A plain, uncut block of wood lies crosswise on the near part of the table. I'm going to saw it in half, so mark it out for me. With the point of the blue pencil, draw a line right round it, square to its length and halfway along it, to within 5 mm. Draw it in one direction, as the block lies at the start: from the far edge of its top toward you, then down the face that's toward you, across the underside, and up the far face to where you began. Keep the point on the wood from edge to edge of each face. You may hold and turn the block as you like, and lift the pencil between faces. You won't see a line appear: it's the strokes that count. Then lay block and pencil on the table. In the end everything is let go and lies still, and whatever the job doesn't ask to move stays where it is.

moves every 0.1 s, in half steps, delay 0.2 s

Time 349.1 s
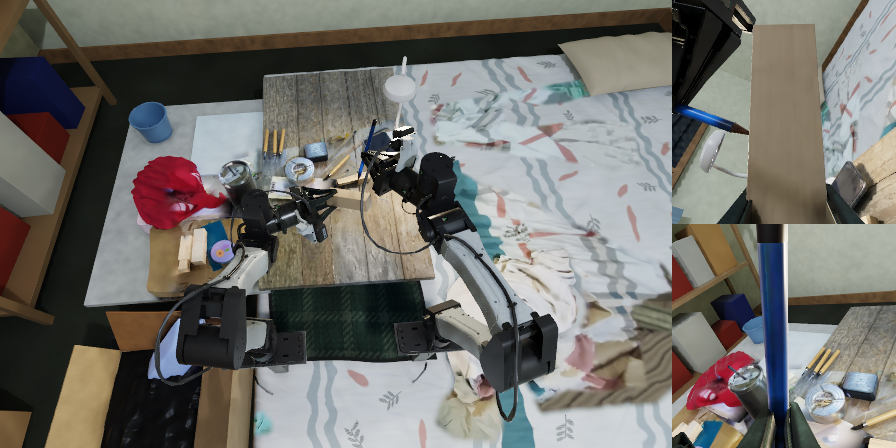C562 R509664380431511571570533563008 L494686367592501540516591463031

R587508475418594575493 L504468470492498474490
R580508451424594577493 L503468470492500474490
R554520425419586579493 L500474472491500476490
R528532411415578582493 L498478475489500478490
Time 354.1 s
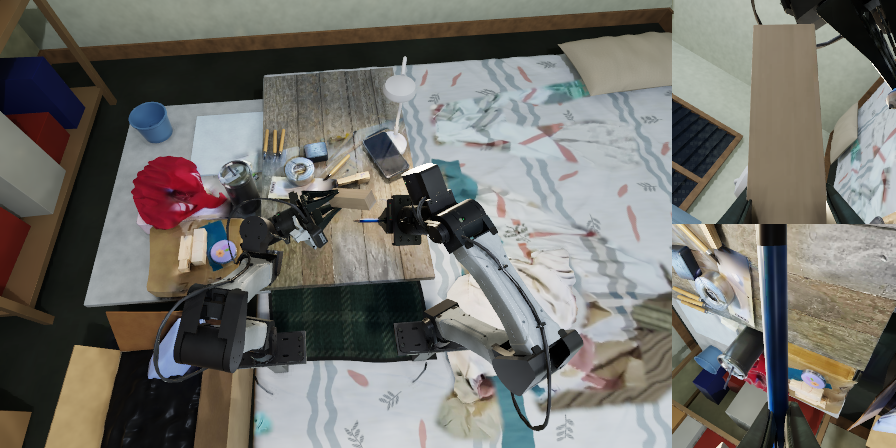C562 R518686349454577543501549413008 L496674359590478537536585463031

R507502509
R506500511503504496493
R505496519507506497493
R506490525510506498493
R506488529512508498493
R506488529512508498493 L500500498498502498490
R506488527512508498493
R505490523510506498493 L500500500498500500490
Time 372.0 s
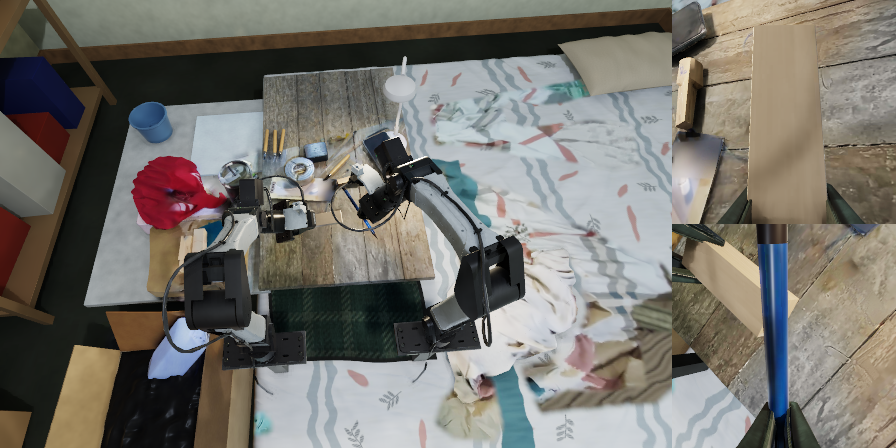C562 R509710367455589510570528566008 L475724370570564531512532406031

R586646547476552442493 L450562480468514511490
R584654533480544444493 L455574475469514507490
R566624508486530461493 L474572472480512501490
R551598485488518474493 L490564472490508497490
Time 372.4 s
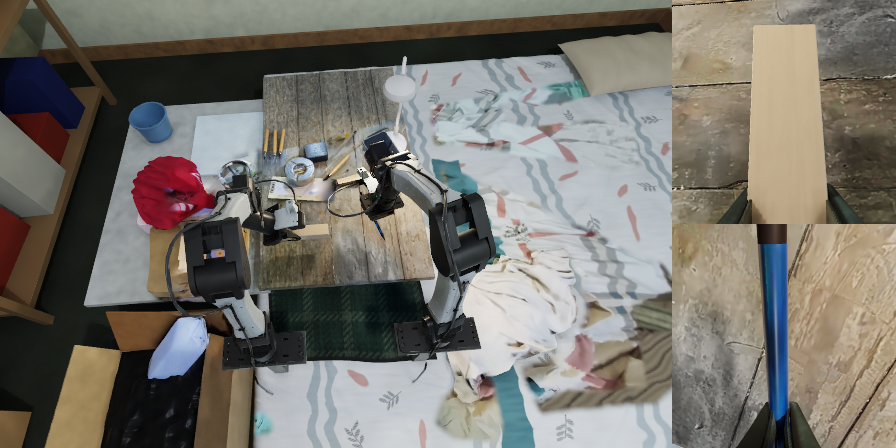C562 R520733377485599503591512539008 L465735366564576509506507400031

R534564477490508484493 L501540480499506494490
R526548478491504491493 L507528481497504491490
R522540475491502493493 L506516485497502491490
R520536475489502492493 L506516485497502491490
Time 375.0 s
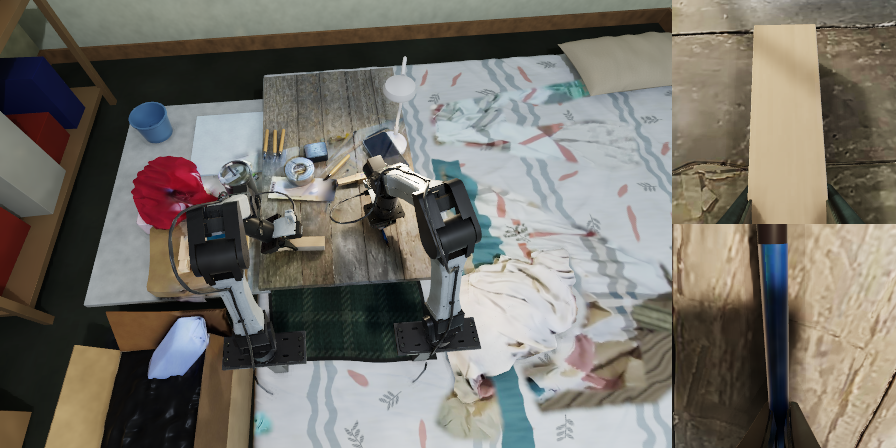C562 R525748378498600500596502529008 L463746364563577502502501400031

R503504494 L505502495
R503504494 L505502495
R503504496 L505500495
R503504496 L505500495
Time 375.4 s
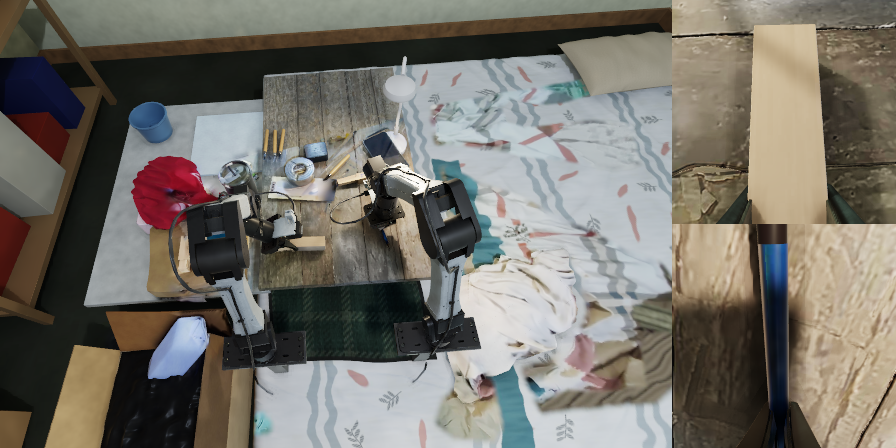C562 R525748378498600500596502529008 L463746364564577502502501400031

R503504496 L505500495
R503504496 L505500495
R503504496498498498529 L505500495500500498529
R503504496498498498529 L503500494498500498529
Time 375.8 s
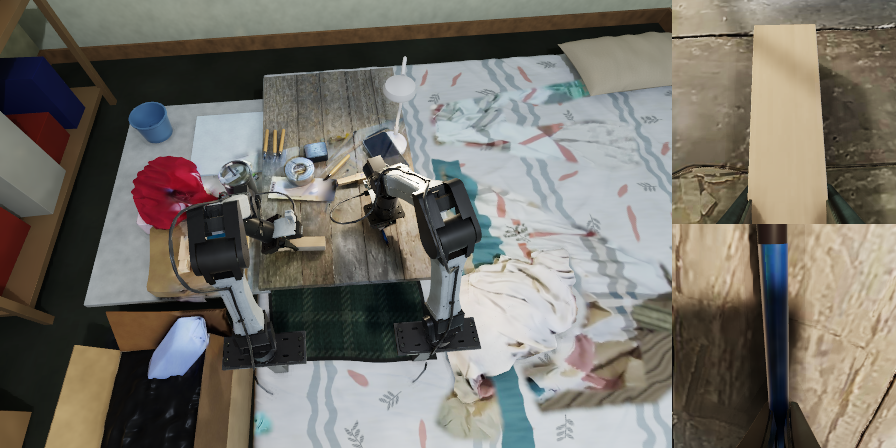C562 R525748378498600500596502529008 L463746364564577502502501400031

R503504496498498500519 L503500494498500498523
R503504496 L503498496
R503504496 L503496496
R501504496 L503496496
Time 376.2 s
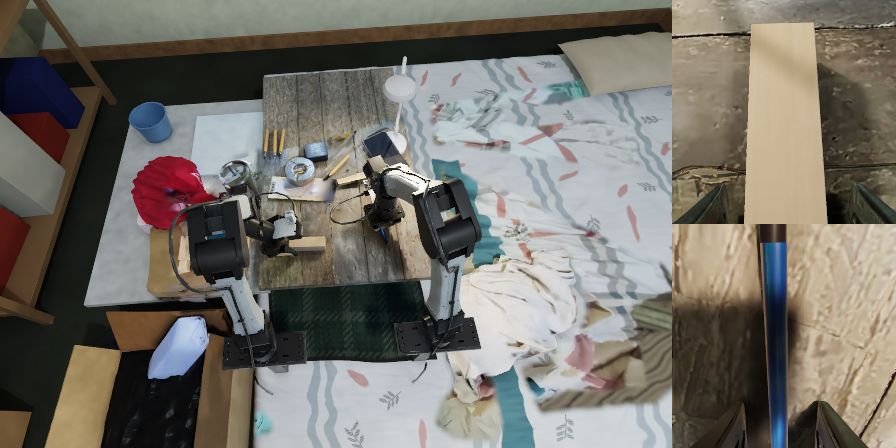C562 R525748378498600500595501530036 L464746364564576502502501400059

R497478504502500500500 L501474506504498499500
R494452511506500503500 L500450514508498499500
R499412518510500503500 L494408515510498500500
R501372531515502506500 L485370520512498502500
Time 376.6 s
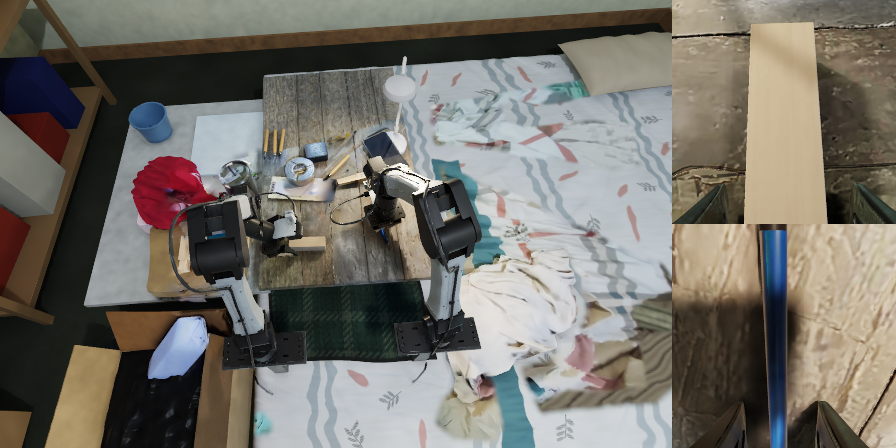C562 R526748378499600499595501530036 L464746364564576502502501400059

R511346536519500507516 L472354524518500503516
R523342538521500507516 L461358520517500505516
R522374532519500507512 L464392513516500504511
R516406527517500507505 L470420512517500505505
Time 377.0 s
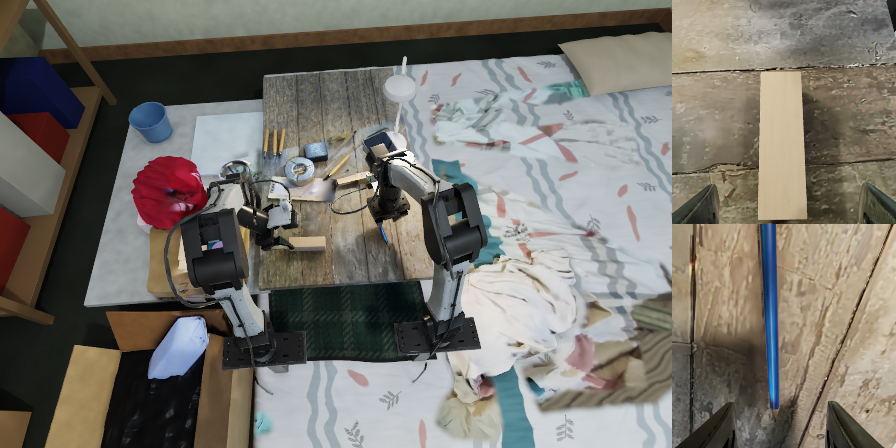C562 R528733376500600495595501530048 L462730364565576500502498400071

R506446517512500504500 L483458504510502503500
R500472510506500503500 L494480499502502502500
R499478508506500503500 L496484499
R496476512508500503500 L496484501
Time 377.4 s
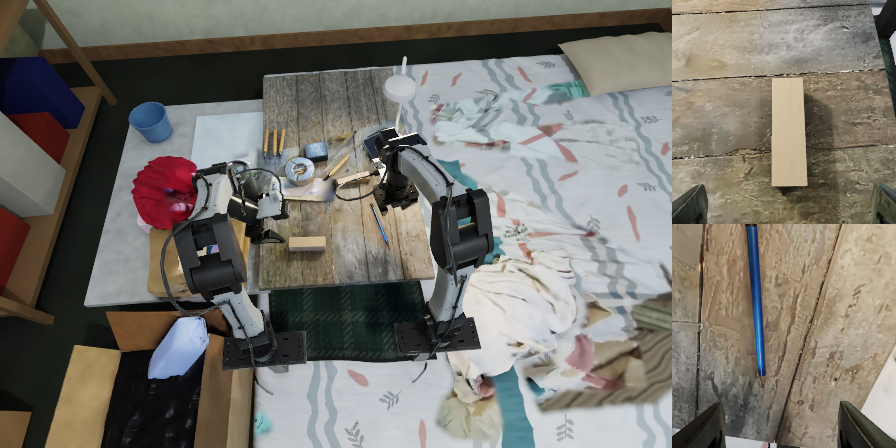C562 R531723378500600497595501530055 L458721365565576502502501400079

R496476512508500503500 L497486504
R496476512508500503500 L497486504
R496476514508500503500 L497486504
R496478514510500503500 L497486504
R496476514510500503500 L497486504
R496478514508500503500 L497486504
R496476512508500503500 L497488504
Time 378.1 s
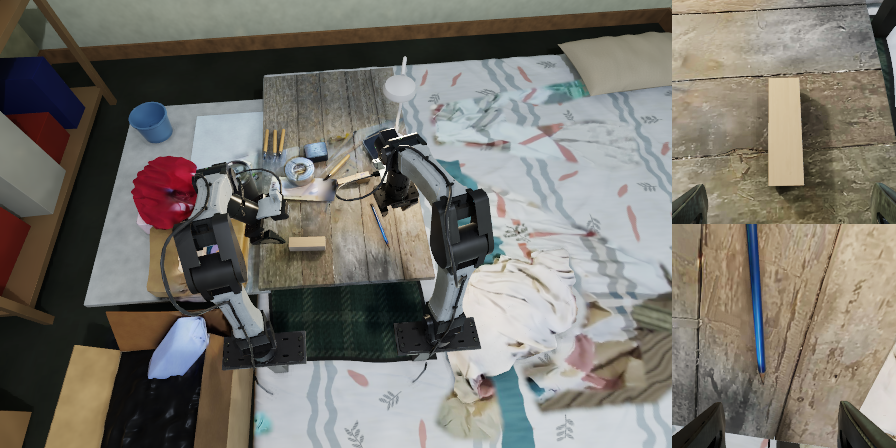C562 R531723377500600496595501530055 L458720364565576501501500400079

R496476514510500503500 L498490502
R496476514510500503500 L498494500
R496476514510500503500 L500494500
R496478514508500503500 L500494500
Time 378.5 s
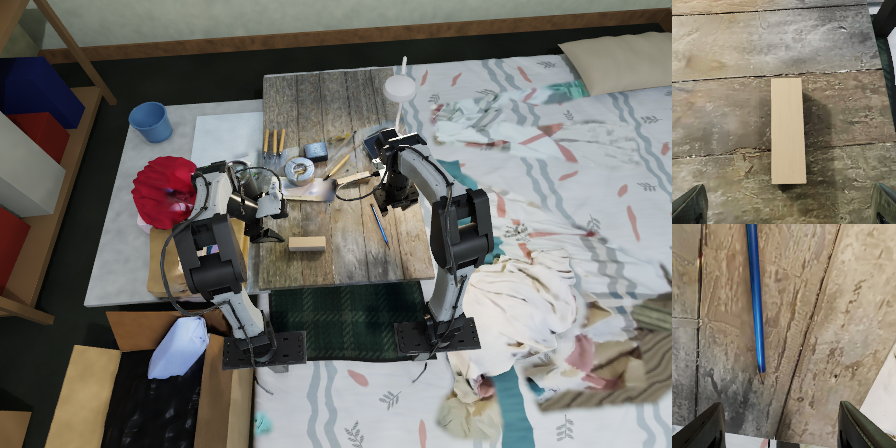C562 R531723377500600496595501530055 L458719365564576501501501400079

R496478512508500503500 L500494500
R496476514510500503500 L500494500
R496476514510500503500 L500494500
R496476514508500503500 L500494500
R496476512508500503500 L500494500
R496476514510500503500 L500494500
R496476514510500503500 L500494500
R496476514510500503500 L500496500
R496478514508500503500
R496478512508500503500
R496478514508500503500
R496480512508500503500
R496480512508500503500
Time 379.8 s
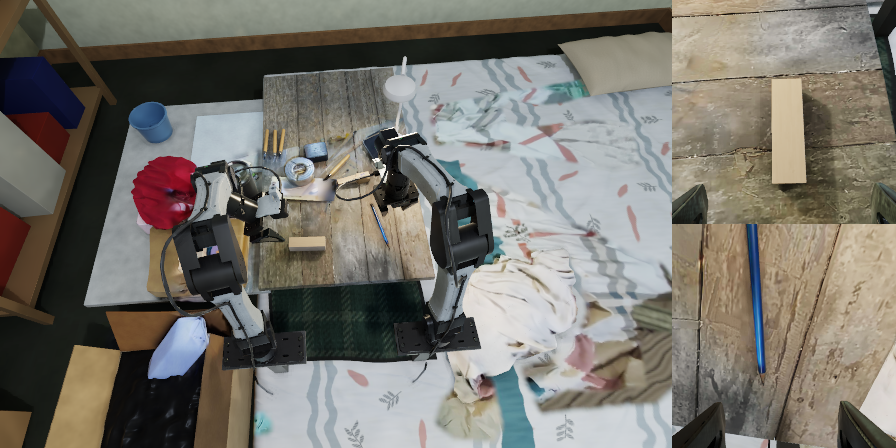C562 R531723377500600497595501530055 L458719365564577502501501400079

R496480512508500503500
R496480512508500503500
R497480510508500503500
R497480510508500503500
R499480510508500503500
R499480510508500503500
R499480510508500503500
R499480510508500503500
R499480508506500503500
R497480508506500503500
R499482508506502503500
R499486506
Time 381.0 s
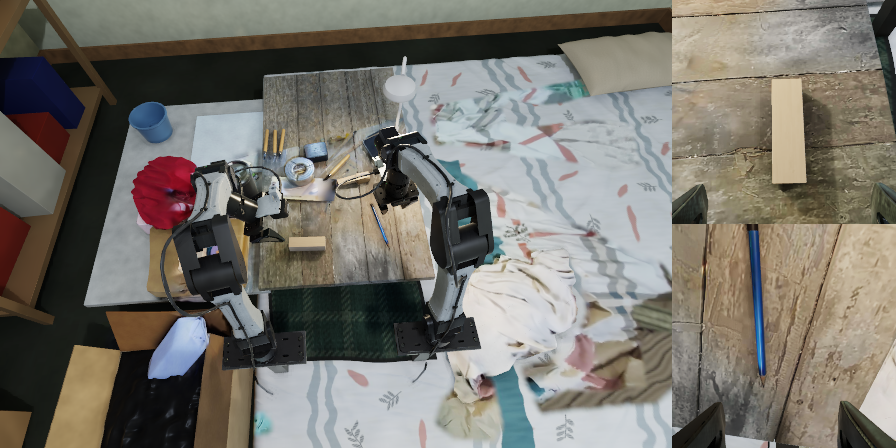C562 R531722378499600498595501530055 L458719365564577502501501400079

done
